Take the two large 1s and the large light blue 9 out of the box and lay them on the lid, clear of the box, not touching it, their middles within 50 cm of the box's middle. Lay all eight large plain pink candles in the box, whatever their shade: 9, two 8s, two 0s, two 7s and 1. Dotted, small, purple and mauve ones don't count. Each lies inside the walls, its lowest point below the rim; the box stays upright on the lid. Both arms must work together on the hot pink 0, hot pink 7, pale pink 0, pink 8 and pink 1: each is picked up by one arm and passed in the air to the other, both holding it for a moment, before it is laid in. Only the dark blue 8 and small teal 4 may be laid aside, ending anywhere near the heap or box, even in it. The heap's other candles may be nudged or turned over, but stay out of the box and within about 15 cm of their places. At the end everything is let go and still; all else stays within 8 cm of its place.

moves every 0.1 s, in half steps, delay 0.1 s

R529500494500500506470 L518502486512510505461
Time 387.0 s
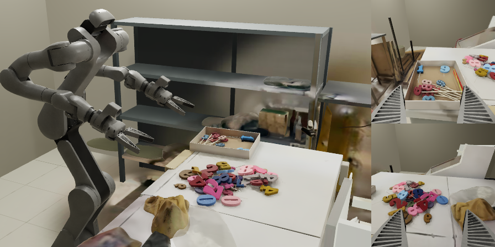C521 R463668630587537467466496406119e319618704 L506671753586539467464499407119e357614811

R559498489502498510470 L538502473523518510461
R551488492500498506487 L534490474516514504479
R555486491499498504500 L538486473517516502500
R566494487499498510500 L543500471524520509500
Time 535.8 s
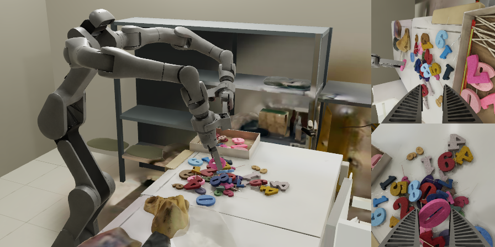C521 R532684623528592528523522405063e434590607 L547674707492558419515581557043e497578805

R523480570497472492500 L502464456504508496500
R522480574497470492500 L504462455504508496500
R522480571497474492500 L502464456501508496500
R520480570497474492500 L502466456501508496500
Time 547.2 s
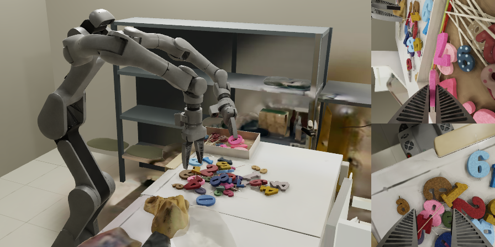C521 R509694640500600502574498568072e436576608 L562697721515550414492587549012e496594805

R495518490e504496504 L497514506
R497516492e504494504 L496514504
R501504496 L496512504501500501527
L496508504501500501527
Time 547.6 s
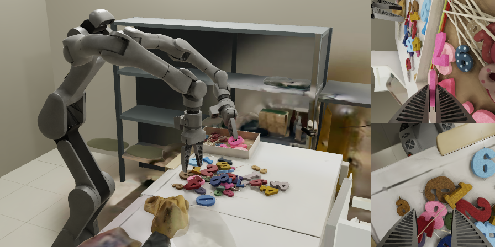C521 R508697639500600501573499568072e437577609 L562698721515550415492587549016e496595805

R498500496 L496506504500500500517
R498502496 L496506504
L496508504
L496508504
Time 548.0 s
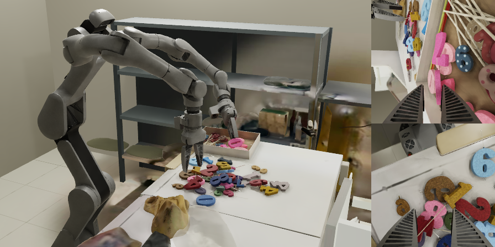C521 R508697639500600501573499568072e437576609 L562698721515549414492587548037e496595805

L497508506
L497506506
L496506504
L496508504
L496508504
L497508506
L497508506
L496508504
L496506504
L496506504
L496508504
L496508504
L496506504
L496506504
L496506504
L496508504
L496508504
L496506504
L496508504
L497508506
L497506506
L497508506
L496508504
L496506504
L496506504
L496508504
L497508506
R503500503499498499495 L497506506
R507502504499498499495 L496506507
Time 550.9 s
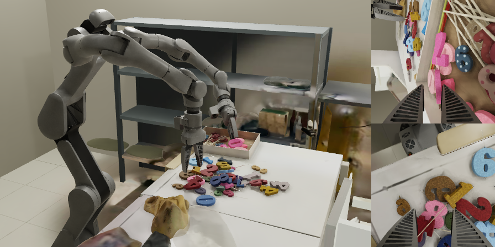C521 R508697639500600501573499568071e437576609 L562698721515549414492587548037e496596805

R509502505500500500492 L496506507
R510502501500500500492 L496506507
R510502507500500500492 L496506507
R510500512500500500492 L496506507
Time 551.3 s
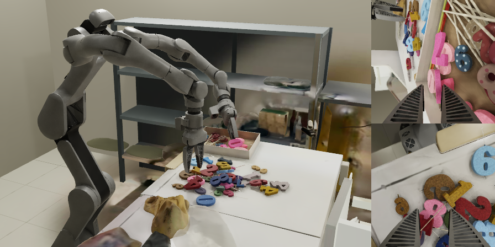C521 R509698638500600500573500568059e438577610 L562698721515549414492587548037e496596805

R512498514501500499492 L495504509
R512498511501500499492 L495506509
R512498511501500499492 L493506507
R515498514501500499492 L495504506
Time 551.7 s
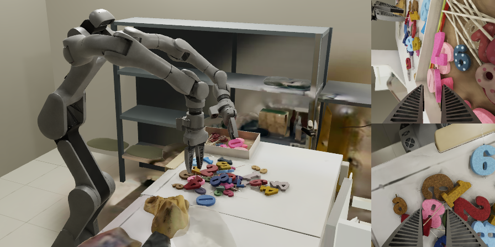C521 R510698639500600500573500569045e439578611 L562698722516549414492587548037e496595805

R516498515501500499492 L493504507
R512498514503500500492 L495504506
R509498514501500501492 L495504506
R512500514500500500492 L495504506
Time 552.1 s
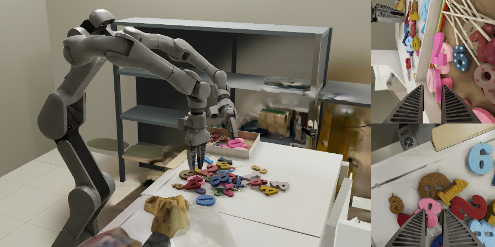C521 R512699640500600500573500568032e441578612 L562698723516549414492587548037e496595805

R513500515501500499492 L495504506
R510498512501500499492 L495504506
R509500511501500499492 L495504509
R510504512501500499492 L497500506
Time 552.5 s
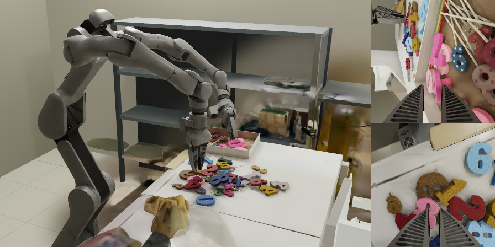C521 R513699641500600500573500569019e442579613 L561698723515549414492587549037e496595806

R510506509501500499493 L497500506
R509506508501500499494 L497500506
R509506508 L497502506
R507508507 L496502504
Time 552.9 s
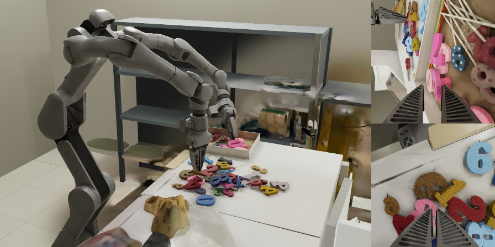C521 R514701641500600500573500568006e443580613 L561698724515549414492587549037e496595806

R507504507 L496502504
R506504505 L496502504
R506506505 L497500503
R506508505 L497502503
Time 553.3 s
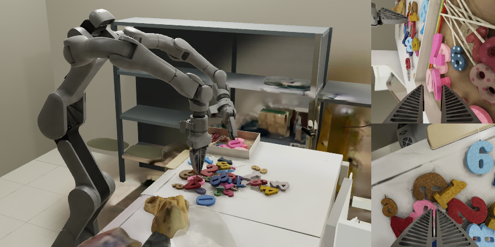C521 R514703642500600501573500569005e443581614 L561698724515549414492587549037e496595806

R507506504 L496502504
R507506501 L497502506
R507510501 L497502506
R506512503 L496502504
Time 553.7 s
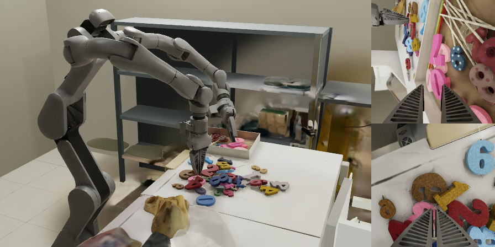C521 R514704642500600501573500569005e443582614 L561698724515549414492587549037e496595806

R506508503 L497502506
R500500500 L500500500
R500500500 L500500500
R500498500
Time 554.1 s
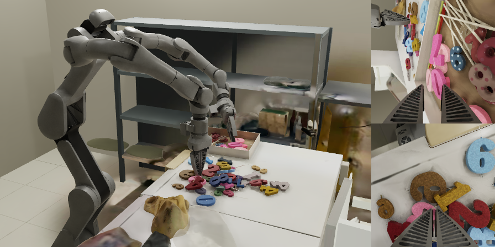C521 R515705642500600501573499569005e443583614 L561698725515549414492587549037e496595806

hold
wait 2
R500494500 L497500506
R500488500499502501500 L496500513
R504486498 L496498516
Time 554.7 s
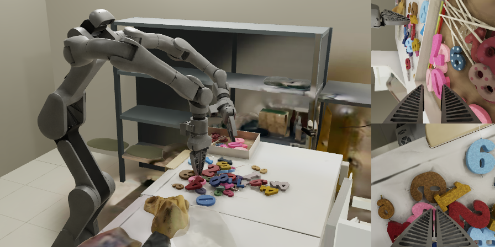C521 R514705642500600501573500569005e443583614 L561698725515550415492587549037e495595807

R511486500 L496498513
R514486502 L496498510
R514488505 L495498509
R514490505 L495498512
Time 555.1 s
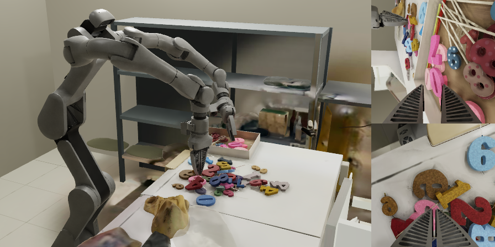C521 R515704640499600500573501568005e444582614 L561697728515550415492587549037e495594808

R512492505 L496498510
R507496507 L497498506
R505496510
R502496510
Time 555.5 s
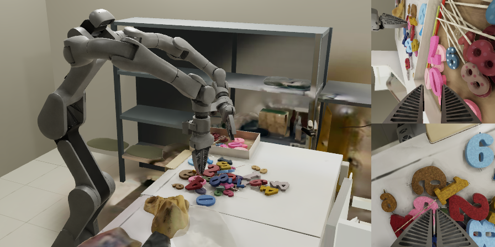C521 R516703640500600499573501568005e444583615 L560697729515550415492587549037e495594808

R502496510
R502496510
R502496510
R502496510
R503496506
R502498504
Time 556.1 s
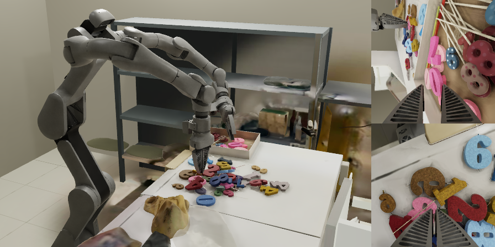C521 R516703641500600500573500568005e444583615 L560697729515550415492587549037e494594809

hold
hold
R501504501
R501510501
R501512501
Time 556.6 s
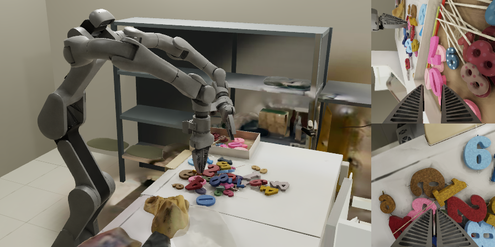C521 R516703641499600500573500568005e444583615 L560697729515550415492587549037e494594809

R503508500
R504508498
R506510497
R505512494
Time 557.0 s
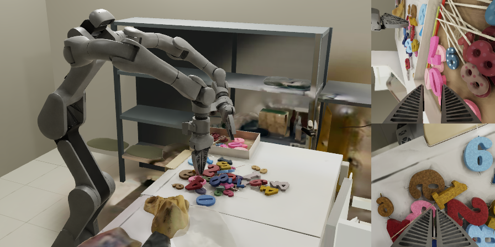C521 R516705642499600501573500568005e445584615 L560697729515550415492587549037e494594809

R500508492499500499516
R495502490499500499516
R492500488499500499509
R495500485
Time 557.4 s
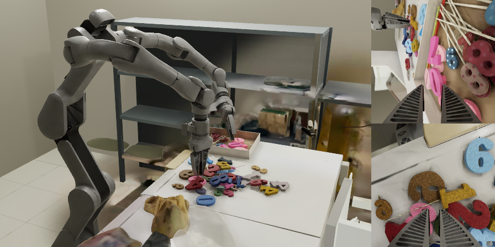C521 R515706643499600502573499568020e444584615 L560697729515550415492587549037e494594809

R494502483499500499518
R491502483499500499518
R489502482496500499510
R492502485
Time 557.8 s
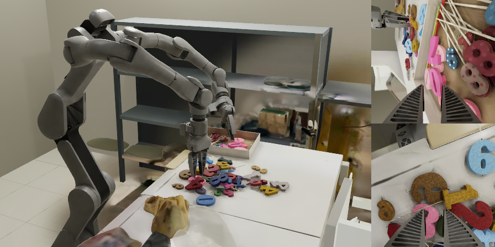C521 R513706642499600502573499568037e443583613 L560697729515550415492587549037e494594809

R492500485497500500518
R491500483499500499518
R488502484499500499510
R491502483
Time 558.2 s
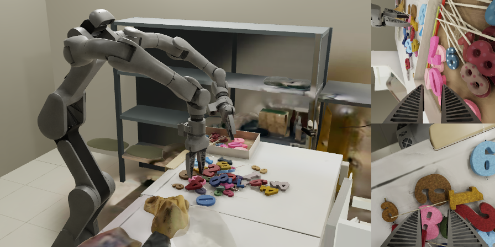C521 R511706641500600502573499568054e441583612 L560697729515550415492587549037e494594809

R494502483497500500518
R491502483497500500518
R488502484497500500509
R491500483
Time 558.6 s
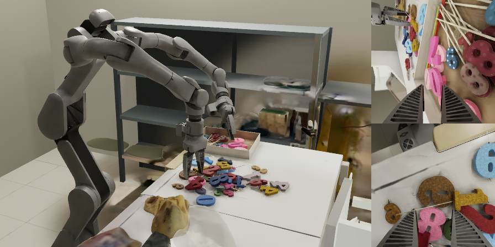C521 R509706641499600502573499568071e440582611 L560697729515550415492587549037e494594809

R497500486
R501502487
R501502487
R501502487
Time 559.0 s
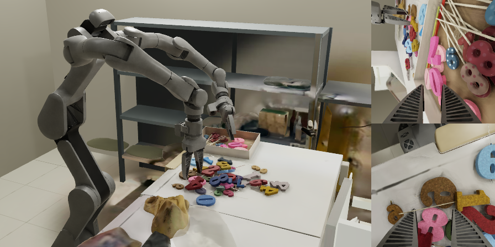C521 R508705640499600502573499568071e439581610 L560697729515550415492587549037e494594809

R501502487
R501502487
R501502487
R501502493
R501502496
hold
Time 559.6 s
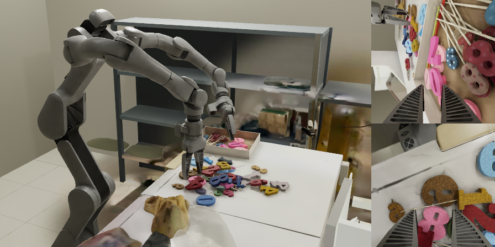C521 R508706639499600501573500568071e439581610 L560697729515550415492587549037e494594809

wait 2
R500504497
R500508497
R501512499
R500516497
R500516497
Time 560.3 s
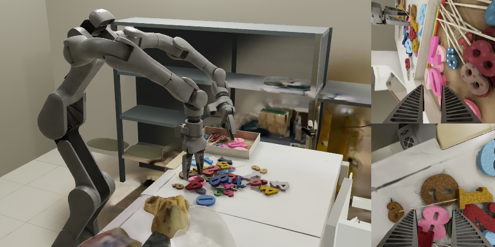C521 R509707639500600501573499568071e439582610 L560697729515550415492587549037e494594809

R499516499
R497510500
R493506499
R488504495
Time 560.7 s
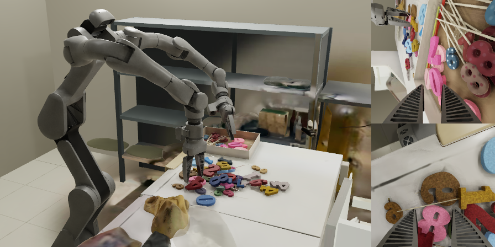C521 R509709638500600501573499568071e440583611 L560697729515550415492587549037e494594809

R488502495
R490500496
R488500495
R490500496
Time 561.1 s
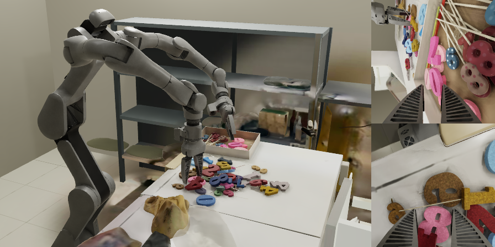C521 R508709637500600501573500568071e439583610 L560697729515550415492587549037e494594809

R494500497
hold
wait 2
R503498497500506500500
R508500494500510500500
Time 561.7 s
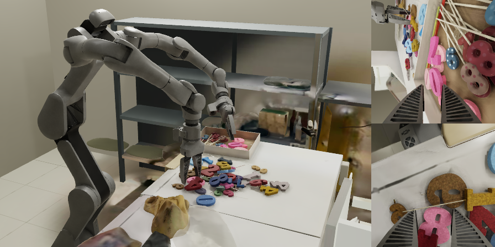C521 R507709637500600501573500568071e438583609 L560697729515550415492587549037e494594809

R506500497500510500500
R506500497500510500495
R506500500501512501495
R504500501501510501495
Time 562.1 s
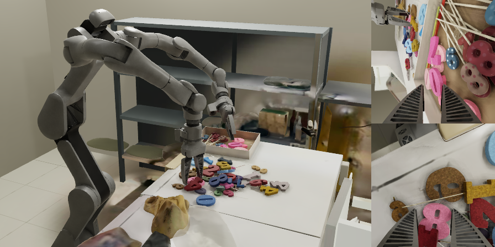C521 R508709634500600500578500563067e438583609 L560697729515550415492587549037e494594809

R509498502500512500500
R511498502503514500500
R509498505503510500500
R509498502503510500500
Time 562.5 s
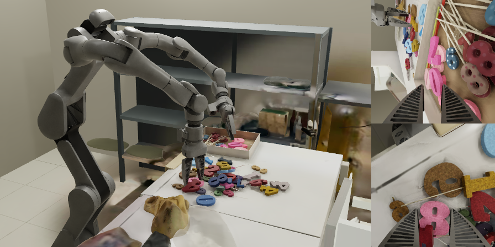C521 R509709633500600500582500557064e438583609 L560697729515550415492587549037e494594809

R510496504503512500500
R510496504501510499500
R507498507500504500495
R503498511503502500495
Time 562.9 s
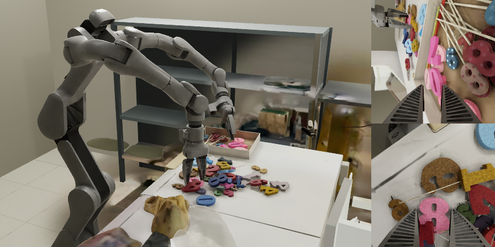C521 R510709632500600499585500552063e438584609 L560697729515550415492587549037e494594809

R503498511503502500492
R503498511503502500495
R502498513503500500495
R502496513503500500506
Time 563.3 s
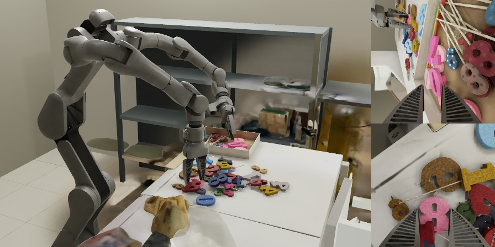C521 R510709631500600499585500552061e438584610 L560697729515550415492587549037e494594809

R505496513
R503498511
R503498511
R502498513
R502496513
R503496511
R503498511
R503488514506500503500
R503478514510500504500
R502472515520500510500
R499474513530500517500
R500478511535500521500
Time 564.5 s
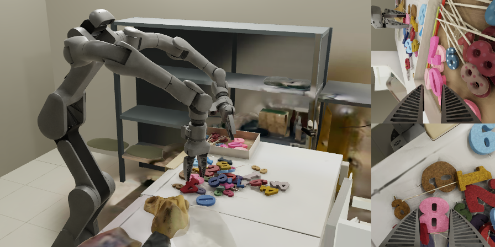C521 R510705632495600508586500552061e439587611 L560697729515550415492587549037e494594809

R496482513535500521500
R488484525526498513500
R480484533519498509500
R481472545510498504500
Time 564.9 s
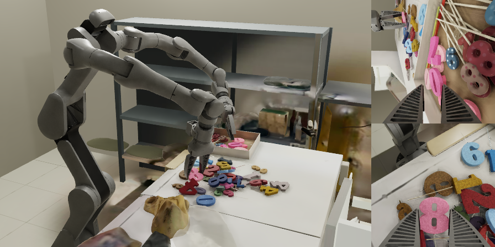C521 R509701634483595527586501551061e444599617 L560697729515550415492587549037e494594809

R482470546e486428468
R482462538e485414470
R492448539
R493434537
